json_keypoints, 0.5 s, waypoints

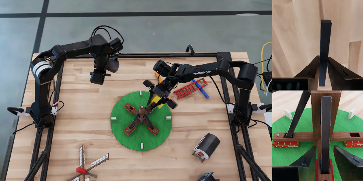R 54 -41 72, -61 61 -50, 70 71 1, 23. L 238 209 67, 0 17 -99, -99 16 3, 9. Camera -297 26 1022, 41 0 -91, -1 -100 -1
{"right": {"points": [127.7, -115.0, 132.2, 38.9, -56.6, 72.4, 69.1, -26.2, 72.6]}, "left": {"points": [238.0, 189.0, 184.9, 223.0, 211.6, 67.1, 252.1, 206.8, 66.1]}}

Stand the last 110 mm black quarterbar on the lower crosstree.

{"right": {"points": [144.3, -132.3, 144.4, 55.9, -73.3, 84.5, 87.3, -42.6, 84.4]}, "left": {"points": [176.0, 162.7, 205.7, 137.7, 135.3, 94.9, 155.4, 126.3, 92.8]}}
